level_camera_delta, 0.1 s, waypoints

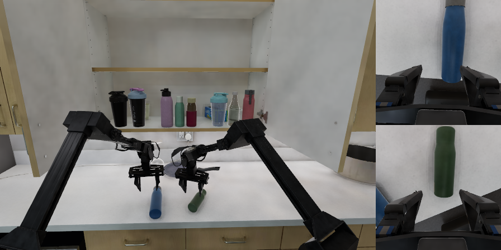R 23 537 815, 10 97 23, 93 -1 -37, 67. L -180 510 806, 0 98 19, 99 -2 10, 68. Camera 627, 0 25 97, 100 0 0

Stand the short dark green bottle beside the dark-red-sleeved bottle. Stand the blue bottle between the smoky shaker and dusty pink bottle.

R513490502500504500501 L513500502500500501501
